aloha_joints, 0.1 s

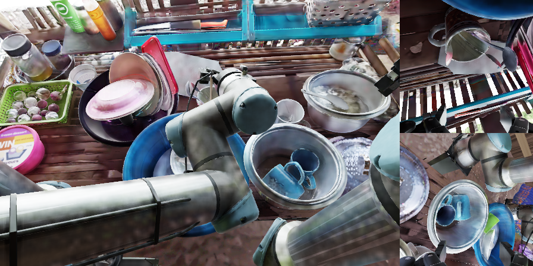R joints 54 -78 77 -47 -77 -74, 419 -372 338, -40 56 -72, -38 61 69, 74. L joints 25 -82 116 -139 -37 -56, 532 -25 247, 79 19 -58, -7 97 23, 76. Camera 66 -17 768, 46 6 -89, 8 -100 -3
[0.430, -1.431, 2.026, -2.424, -0.642, -0.970, 0.86, 0.945, -1.368, 1.348, -0.819, -1.347, -1.288, 0.85]

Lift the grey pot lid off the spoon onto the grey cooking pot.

[0.430, -1.431, 2.026, -2.424, -0.642, -0.970, 0.86, 0.950, -1.396, 1.598, -1.192, -1.532, -0.921, 0.85]
